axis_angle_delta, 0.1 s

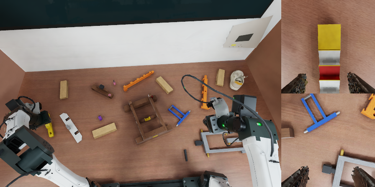R 253 -279 221, 42 9 -90, 18 -98 -1, 48. L 369 572 45, 25 12 -96, 38 -93 -2, 47. Camera 57 43 865, 48 -3 -88, -7 -100 -1

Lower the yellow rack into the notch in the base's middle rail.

right position: 0.0 0.0 0.0
left position: -0.1 -0.3 -1.4; rotation: -0.91 0.39 -0.11 1.0; gripper: 4.8
